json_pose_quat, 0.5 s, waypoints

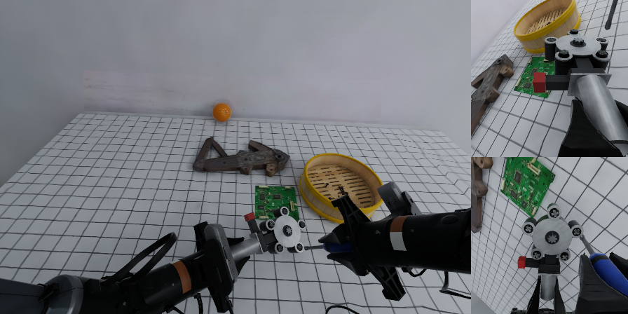R 193 -150 152, 35 29 -89, -78 -43 -45, 20. L 210 5 90, 55 -73 -41, -82 -36 -45, 29. Camera 23 30 512, 74 -2 -68, 1 -100 4
{"right": {"position": [0.193, -0.150, 0.152], "rotation": [0.219, -0.842, 0.485, -0.081], "gripper": 0.020}, "left": {"position": [0.210, 0.005, 0.090], "rotation": [0.111, 0.631, -0.555, 0.531], "gripper": 0.029}}

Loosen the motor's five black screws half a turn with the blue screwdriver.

{"right": {"position": [0.199, -0.147, 0.141], "rotation": [0.230, -0.845, 0.477, -0.079], "gripper": 0.000}, "left": {"rotation": [0.111, 0.631, -0.554, 0.532], "gripper": 0.000}}
